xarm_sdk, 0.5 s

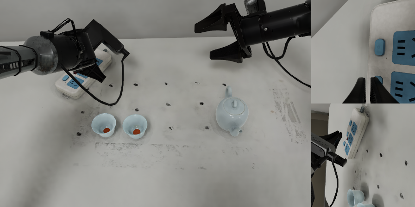R 512 -123 147, 20 87 -45, 12 -48 -87, 100. L 544 207 67, 62 31 -72, -35 -72 -61, 5. Camera 68 1 533, 58 0 -82, -2 -100 -1
right.set_servo_cartesian([511.8, -122.7, 146.9, -117.6, -11.7, -7.0])
right.set_gripper_position(850)
left.set_servo_cartesian([543.9, 207.4, 67.2, -139.8, -19.9, -41.9])
left.set_gripper_position(41)

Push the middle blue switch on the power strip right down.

right.set_servo_cartesian([511.8, -122.7, 147.0, -117.6, -11.7, -7.0])
left.set_servo_cartesian([544.8, 217.1, 67.9, -140.7, -20.5, -43.1])
left.set_gripper_position(0)
